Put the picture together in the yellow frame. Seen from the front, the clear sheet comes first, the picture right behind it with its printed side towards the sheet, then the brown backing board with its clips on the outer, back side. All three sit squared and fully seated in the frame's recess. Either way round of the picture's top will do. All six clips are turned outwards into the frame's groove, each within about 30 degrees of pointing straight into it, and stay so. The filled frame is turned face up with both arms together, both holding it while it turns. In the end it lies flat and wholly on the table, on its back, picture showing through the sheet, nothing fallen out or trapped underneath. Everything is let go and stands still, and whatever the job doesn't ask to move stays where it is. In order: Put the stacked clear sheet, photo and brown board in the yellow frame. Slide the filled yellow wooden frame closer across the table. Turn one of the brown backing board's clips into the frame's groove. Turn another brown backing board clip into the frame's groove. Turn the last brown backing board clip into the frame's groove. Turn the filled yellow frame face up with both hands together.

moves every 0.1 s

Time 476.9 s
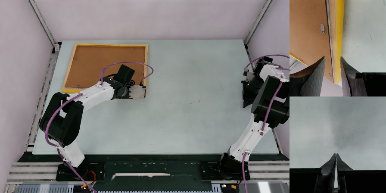C559 R618732373502600505598499481000 L462720390503585553496553416024

L478477522529501499492
L485487521524501499493
L490497520520500500500
L495504518515500500500
L497506516512499500500
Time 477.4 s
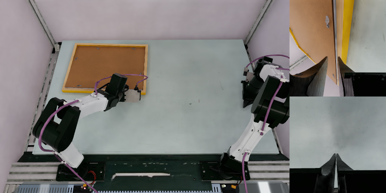C559 R618732373502600505598499481000 L458722393505574568495568427016

L497509514509499500500
L495506511507499501500
L494504509506499501500
L494502508505498501500
L494504507504498501500
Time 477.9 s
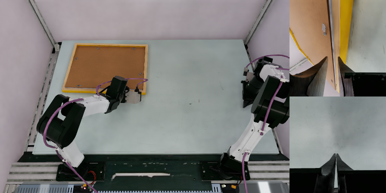C559 R618732373502600505598499481000 L459726395506571570495570429016

L493507506503498502500
L493508505503498502500
L493507505503498502500
L493505505504498502500
L493501505504498501500
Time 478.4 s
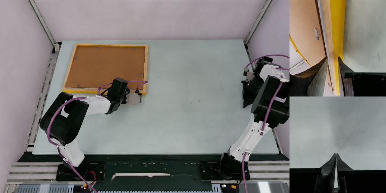C559 R618732373502600505598499481000 L459730395506571570495570429016

L493499505504498501500
L493497505504498502500
L493497505503498502500
L492498504503498502500
L492498504503498502500
L493498504503498502500
L492498504503498502500
L492498504502498502500
L492498504502498502500
L492499503502498502500
L492499503502498502500
L492499503502498502500
L489497510504497503500
L485496517505496505500
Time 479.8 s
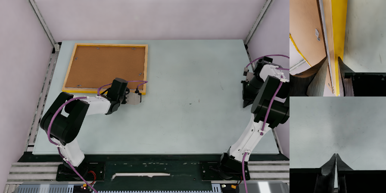C559 R618732373502600505598499481000 L458730395506570571495571430016

L487495522504497504500
L490493525504498503500
L496473520505499502500
L498459512505499501500
L500445504505499501500
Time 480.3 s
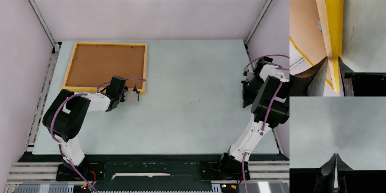C559 R618732373502600505598499481000 L455730398502572570494570429016

L500433501506499500500
L508445500500499500508
L514466498492500500508
L521489495483500501515
L523505490477500502510
